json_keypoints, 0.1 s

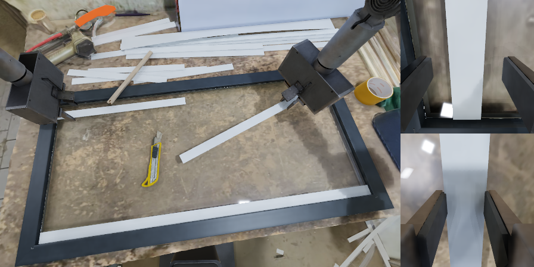R 526 -278 65, 1 0 -100, 88 47 1, 23. L 515 375 39, 0 0 -100, -99 -12 0, 46. Camera 267 -10 525, 33 -1 -94, -1 -100 1
{"right": {"points": [525.1, -278.2, 184.8, 506.7, -288.4, 64.7, 545.0, -268.1, 65.0]}, "left": {"points": [515.7, 375.5, 158.6, 482.8, 371.2, 38.7, 547.8, 379.1, 38.4]}}

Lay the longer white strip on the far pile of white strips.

{"right": {"points": [535.1, -284.7, 191.2, 524.2, -291.1, 70.7, 553.2, -276.2, 71.7]}, "left": {"points": [514.6, 375.2, 150.2, 482.4, 371.1, 30.2, 546.5, 378.8, 30.1]}}
